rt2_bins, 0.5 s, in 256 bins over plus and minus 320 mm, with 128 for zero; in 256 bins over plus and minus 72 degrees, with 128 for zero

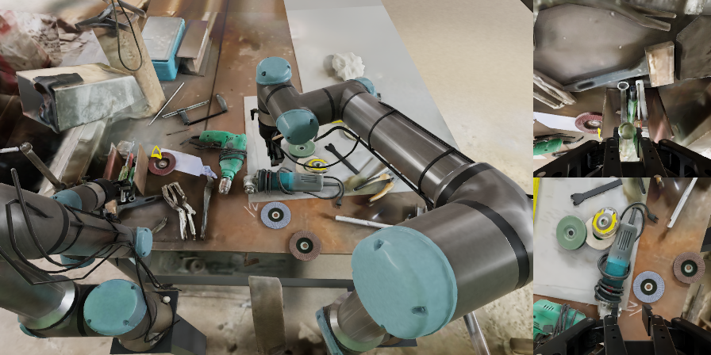R 400 -39 226, 0 0 -100, -97 -22 0, 35. L 407 457 105, 70 0 -72, 1 100 1, 23. Camera -160 -17 969, 55 0 -83, -2 -100 -1

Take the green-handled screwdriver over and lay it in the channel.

0 128 128 128 128 128 128 151 130 128 118 128 128 128 255
